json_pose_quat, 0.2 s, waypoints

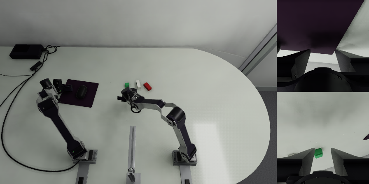R 380 60 67, 62 29 -73, -7 95 32, 34. L 498 516 15, 75 -16 -64, 12 99 -10, 59. Camera -163 -13 1029, 52 0 -85, 2 -100 1
{"right": {"position": [0.380, 0.060, 0.067], "rotation": [0.329, 0.020, 0.930, 0.164], "gripper": 0.034}, "left": {"position": [0.498, 0.516, 0.015], "rotation": [0.418, 0.035, 0.905, -0.072], "gripper": 0.059}}

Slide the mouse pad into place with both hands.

{"right": {"position": [0.366, 0.093, 0.062], "rotation": [0.311, 0.066, 0.933, 0.168], "gripper": 0.031}, "left": {"position": [0.476, 0.472, 0.008], "rotation": [0.404, 0.042, 0.909, -0.089], "gripper": 0.058}}
